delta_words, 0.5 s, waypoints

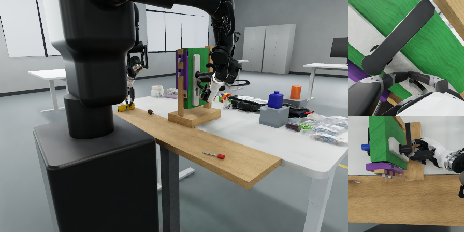R 103 167 1002, -70 1 71, 50 71 50, 0, tips -3 128 199, -4 149 204, -13 120 143, -34 125 145, -52 130 146. L -257 320 1222, 13 98 -16, -60 21 77, 10, tips 11 121 204, 12 152 207, 20 120 144, 41 126 145, 59 131 145. Camera 348, 0 30 95, 100 1 0

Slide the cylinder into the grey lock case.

R right 15 up 8 near 41 tipnear 1 tipleft 6 open 51t501477506i500518508 L right 36 up 41 away 6 tipaway 1 cw 2 tipright 6 close 10i500500500m500500500
